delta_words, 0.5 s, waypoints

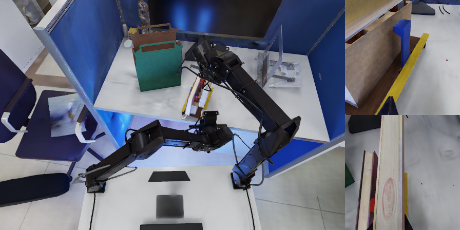R 170 594 541, 23 74 64, 93 3 -37, 19. L 165 797 465, -4 26 97, 100 0 4, 0. Camera 858, 1 86 50, 100 -1 0

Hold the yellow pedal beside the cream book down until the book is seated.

R left 1 down 7 away 3 tipnear 2 cw 1 tipright 2 close 19 L left 14 down 7 away 3 tipaway 3 ccw 4 open 1
